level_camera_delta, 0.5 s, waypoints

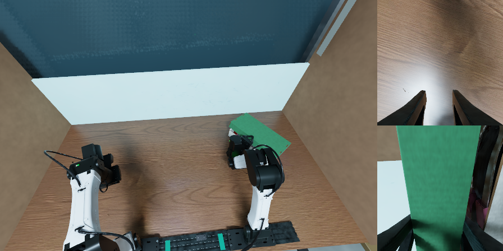R 348 766 533, 74 19 64, -17 98 -9, 43. L -349 683 266, -9 97 23, 93 0 37, 28. Camera 872, -2 76 65, 100 2 0

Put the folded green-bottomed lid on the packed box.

R495502494497499501457 L502501499499501500501
